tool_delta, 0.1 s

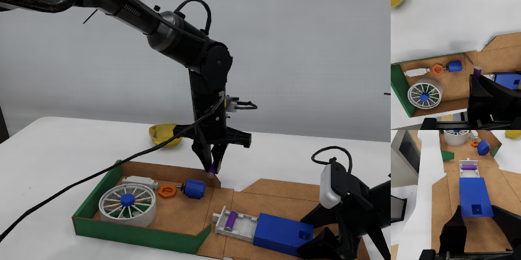R 194 411 407, -66 71 24, 35 0 94, 64. L 36 340 524, 9 99 10, 94 -4 -35, 13. Camera 435, 0 45 89, 100 0 0

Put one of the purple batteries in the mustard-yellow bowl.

R500500500500500500460 L551458488499509502487
